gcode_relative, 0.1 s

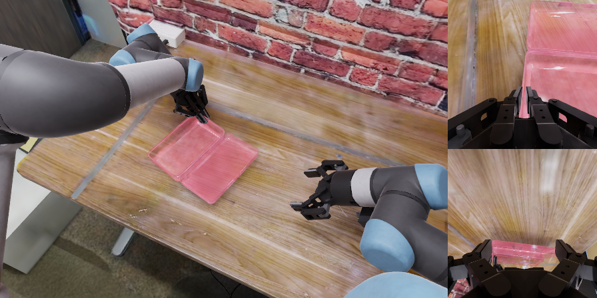R 520 -42 111, 9 68 -73, -100 6 -7, 85. L 677 296 44, -13 -68 -72, -98 18 0, 8. Camera 120 -20 793, 52 23 -82, 41 -91 0

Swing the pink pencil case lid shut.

T1 G91 G1 X0.3 Y3.2 Z-7.7 A1.2 B0.5 C-1.6 S84.9
T2 G91 G1 X0.4 Y-15.2 Z-0.4 A0.0 B0.0 C0.0 S0.0
